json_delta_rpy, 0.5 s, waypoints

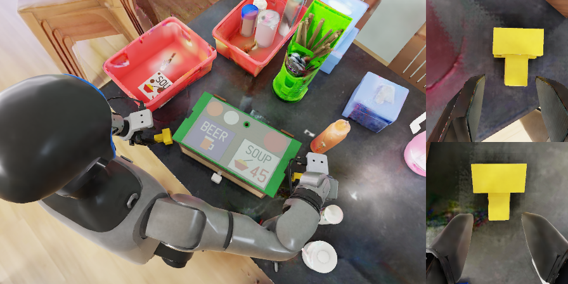R 236 -362 39, 22 8 -97, 27 -96 -2, 43. L 194 102 32, 37 -49 -79, -79 -61 0, 43. Camera -4 -202 809, 31 15 -94, 43 -90 -1

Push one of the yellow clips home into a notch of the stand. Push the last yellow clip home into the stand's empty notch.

{"right": {"position": {"x": 12.0, "y": -4.7, "z": -10.8}, "rotation": {"roll": -0.5, "pitch": -1.2, "yaw": -0.4}, "grip": 0.53}, "left": {"position": {"x": 4.0, "y": -5.6, "z": -12.6}, "rotation": {"roll": 0.4, "pitch": -0.2, "yaw": -0.4}, "grip": 0.53}}
